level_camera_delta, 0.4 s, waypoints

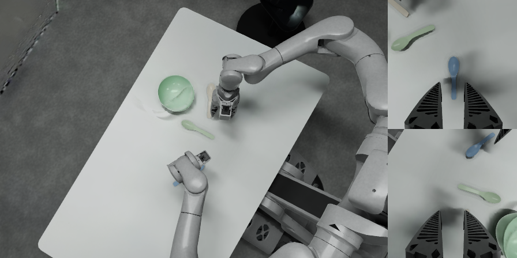R 114 1311 328, -2 98 -19, -99 0 11, 64. L -31 1310 84, -1 100 0, 58 0 -82, 65. Camera 1366, 0 98 20, 100 0 0

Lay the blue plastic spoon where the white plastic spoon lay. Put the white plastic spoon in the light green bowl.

R452505565521497497501 L500500500500500500501
